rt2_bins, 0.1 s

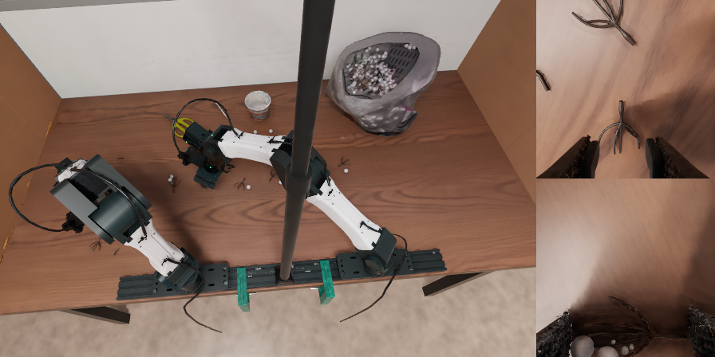R 335 210 14, 14 30 -94, 91 -41 0, 65. L 180 478 53, -7 13 -99, 91 42 -1, 27. Camera -199 43 879, 51 -3 -86, -8 -100 -2

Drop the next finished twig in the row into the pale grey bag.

0 128 127 133 127 128 128 87 128 128 128 128 128 128 178
